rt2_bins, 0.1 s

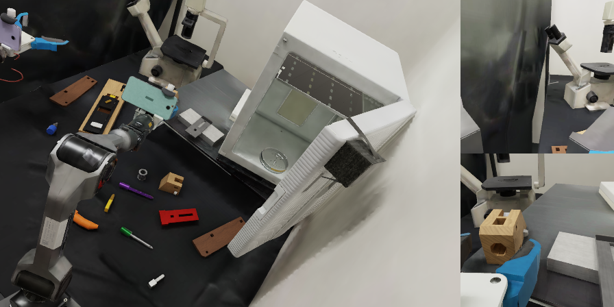R 606 -78 183, 95 25 -19, 25 -97 0, 75. L 516 350 234, 98 16 11, 16 -99 2, 148. Camera -174 -509 867, 74 13 -66, 47 -80 37

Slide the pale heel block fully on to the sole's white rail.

0 128 128 128 128 128 128 133 128 128 128 128 128 128 0
